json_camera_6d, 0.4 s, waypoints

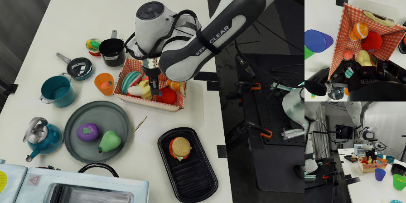R 4 -60 772, 3 46 89, 11 88 -46, 66. Camera 739, 0 -46 -89
{"arm": {"position": [0.004, -0.060, 0.772], "rotation": [0.993, -0.112, 0.028, 0.112, 0.879, -0.463], "gripper": 0.066}}

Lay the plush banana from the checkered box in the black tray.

{"arm": {"position": [0.003, -0.050, 0.793], "rotation": [0.994, -0.099, 0.044, 0.108, 0.882, -0.459], "gripper": 0.065}}
